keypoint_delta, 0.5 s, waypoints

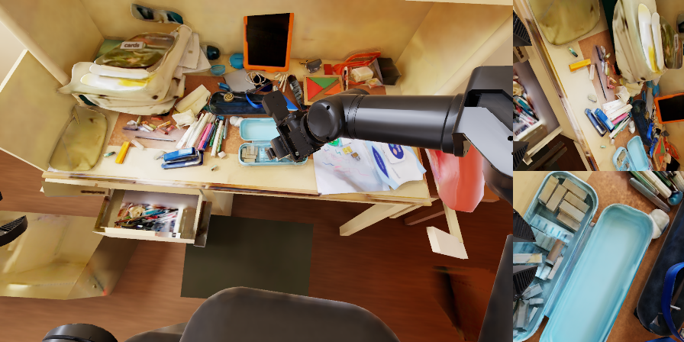R 62 662 359, -17 94 30, 87 0 49, 25. L -510 513 150, 48 59 66, 83 -4 -56, 94. Camera 714, 0 91 41, 100 0 0

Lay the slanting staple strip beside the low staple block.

R503527504503499506496498501
